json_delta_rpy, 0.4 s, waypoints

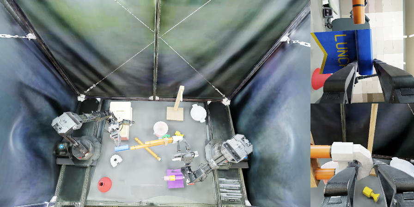R 35 -165 230, 99 17 0, 17 -98 9, 21. L -4 210 207, -91 -42 -1, -2 1 100, 27. Camera -228 11 1225, 45 -1 -89, 2 -100 3

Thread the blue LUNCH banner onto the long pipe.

{"right": {"position": {"x": 0.0, "y": 0.3, "z": 0.6}, "rotation": {"roll": 0.2, "pitch": 0.3, "yaw": -0.1}, "grip": 0.00}, "left": {"position": {"x": -3.9, "y": -3.6, "z": -6.9}, "rotation": {"roll": -1.5, "pitch": -0.1, "yaw": 0.6}, "grip": 0.00}}
